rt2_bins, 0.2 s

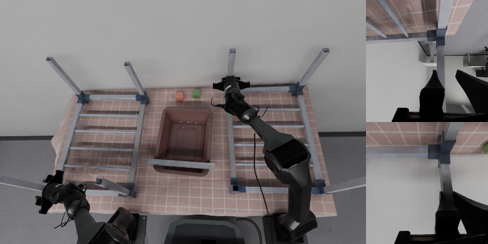R 566 -130 164, 85 -6 -52, 4 100 -4, 20. L 111 583 171, 16 85 -51, -98 18 0, 49. Camera 5 -2 941, 42 9 -90, 0 -100 -9

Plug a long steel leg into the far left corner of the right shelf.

0 130 125 127 131 132 128 254 128 128 128 128 128 128 127
